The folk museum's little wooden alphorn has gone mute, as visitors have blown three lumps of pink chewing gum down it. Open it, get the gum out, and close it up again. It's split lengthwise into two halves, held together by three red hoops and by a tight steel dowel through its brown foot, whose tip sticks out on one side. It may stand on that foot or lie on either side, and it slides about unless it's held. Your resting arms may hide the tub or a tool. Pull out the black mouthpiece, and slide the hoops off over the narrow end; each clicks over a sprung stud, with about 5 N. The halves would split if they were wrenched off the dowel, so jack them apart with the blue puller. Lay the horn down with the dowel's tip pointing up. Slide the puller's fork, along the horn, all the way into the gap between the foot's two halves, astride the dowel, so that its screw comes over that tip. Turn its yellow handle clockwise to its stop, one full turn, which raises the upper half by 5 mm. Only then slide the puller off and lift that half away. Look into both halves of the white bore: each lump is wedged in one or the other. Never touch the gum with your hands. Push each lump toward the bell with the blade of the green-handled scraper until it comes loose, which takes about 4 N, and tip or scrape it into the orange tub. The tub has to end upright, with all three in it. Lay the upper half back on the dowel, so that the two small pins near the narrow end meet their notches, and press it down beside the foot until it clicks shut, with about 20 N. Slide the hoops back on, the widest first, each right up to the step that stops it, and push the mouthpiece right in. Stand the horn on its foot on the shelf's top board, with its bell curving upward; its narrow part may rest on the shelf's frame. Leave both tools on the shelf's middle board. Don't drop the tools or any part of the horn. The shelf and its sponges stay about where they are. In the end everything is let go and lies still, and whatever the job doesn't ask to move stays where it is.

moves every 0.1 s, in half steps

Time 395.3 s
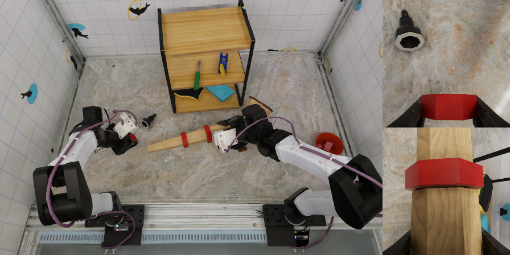C560 R519707364437561548483429568054 L440719360545582536559503419043

L538446406486554507500
L543448410486552507500
L546450413486550507500
L540462429490540505500
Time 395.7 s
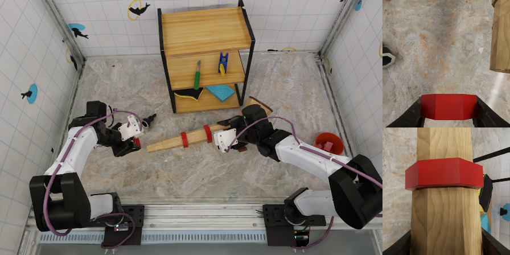C560 R519707364437561548483429568054 L446711351549585522538502407043

L525474443492530503500
L515482455493520505500
L513482464495518503500
L515480468497516503500
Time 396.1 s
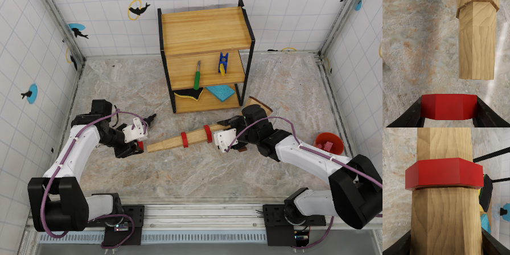C560 R519707364437561548483429568054 L449709348549586515529501404043

L509484471497514503500
L505488473497510503500
L502488476499508502500
L500488479499506502500
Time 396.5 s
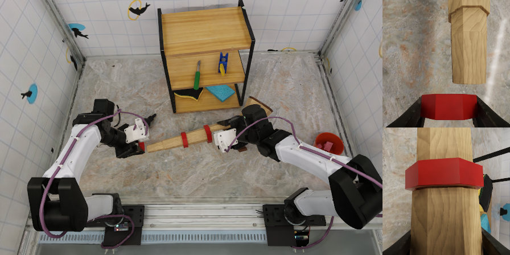C560 R519707364437561548483429568054 L450709347549586514526500403043

L500488479497506500500
L500488479497506500500
L500490482
L500494484
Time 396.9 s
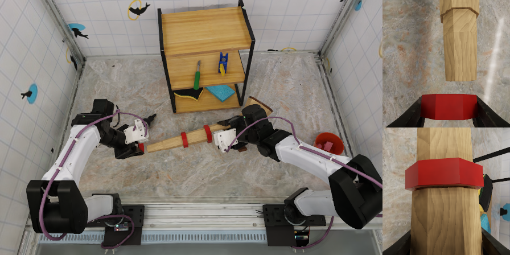C560 R519707364437561547483429568054 L450707345549586512524500403043

L501498490
hold
hold
hold
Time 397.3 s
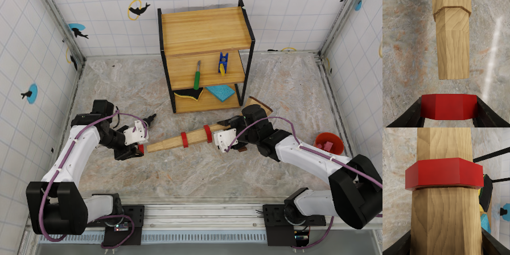C560 R519707364437561547483429568054 L450707344549587511523499403043

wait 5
L503500503
L506500500501502498500
L507500498
L508500497501504498500
L508500497
L507500498
L508500499
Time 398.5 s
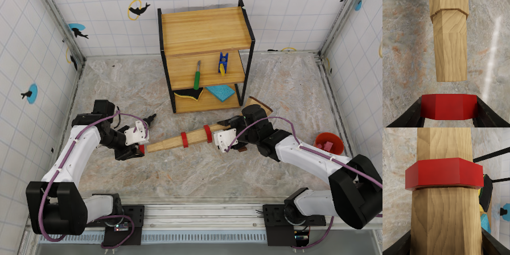C560 R519707364437561547483429568054 L451707344549587510522499402043

L508500499500504500500
L511500502500506500500
L513500503
L513502503498506499500
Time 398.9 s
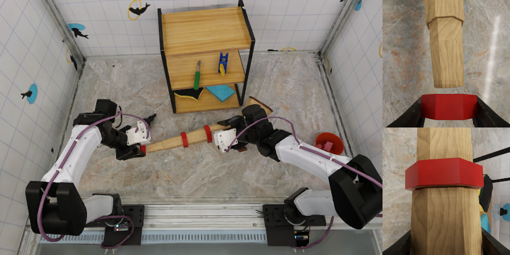C560 R519707364437561547483429568054 L453707343549586510519500402043

L512504505497506500500
L510504506496504499500
L512506505496504499500
L509506502
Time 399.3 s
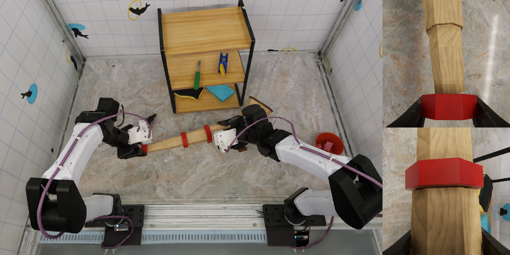C560 R519707364437561547483429568054 L454707344549587508517499401043

L506506502
L505506504
L503506503
L503506503
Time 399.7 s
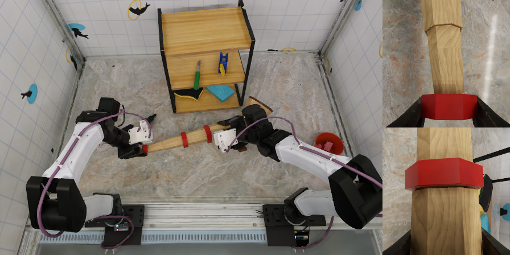C560 R519707364437561547483429568054 L454707344549587507517499401043

L503504503
L503502503
L503500503
L503498503
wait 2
L502500501
